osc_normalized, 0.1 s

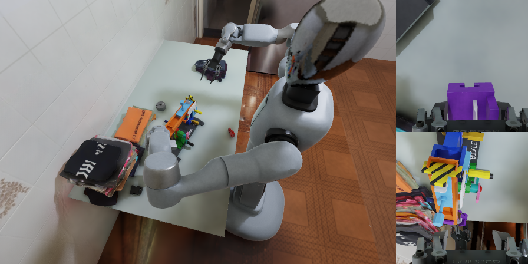R 409 -261 333, 16 79 -59, -99 9 -15, 58. L 514 252 86, 20 16 -97, -64 77 -1, 58. Camera 134 540 1041, 21 -53 -82, -93 -38 0

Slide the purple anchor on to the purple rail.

[0.000, 0.000, 0.000, 0.000, 0.000, 0.000, -0.16, -0.013, -0.036, 0.078, 0.002, -0.007, -0.065, 0.66]
